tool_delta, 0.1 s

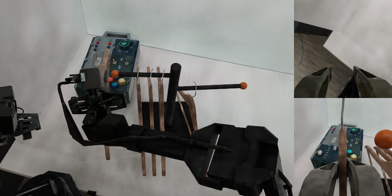R -140 576 439, -7 44 90, 100 -3 9, 12. L -396 651 301, -29 95 9, 90 24 37, 39. Camera 835, 0 82 57, 100 0 0

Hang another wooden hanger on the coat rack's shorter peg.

R498498509501501500488 L500500500500500500501
